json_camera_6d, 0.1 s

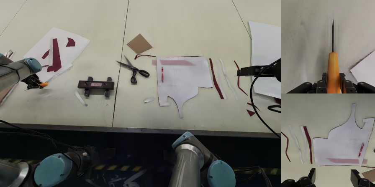R 406 -76 427, 4 -9 99, -100 -3 4, 70. L -728 -58 831, 1 40 92, -29 -88 38, 27. Camera 782, 0 -40 -92
{"right": {"position": [0.406, -0.076, 0.427], "rotation": [-0.022, 0.995, 0.093, -0.999, -0.025, 0.038], "gripper": 0.070}, "left": {"position": [-0.728, -0.058, 0.831], "rotation": [-0.957, 0.269, -0.112, -0.291, -0.876, 0.384], "gripper": 0.027}}

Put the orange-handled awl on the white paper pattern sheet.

{"right": {"position": [0.406, -0.076, 0.427], "rotation": [-0.022, 0.995, 0.093, -0.999, -0.025, 0.038], "gripper": 0.070}, "left": {"position": [-0.729, -0.063, 0.823], "rotation": [-0.957, 0.269, -0.112, -0.291, -0.875, 0.386], "gripper": 0.000}}
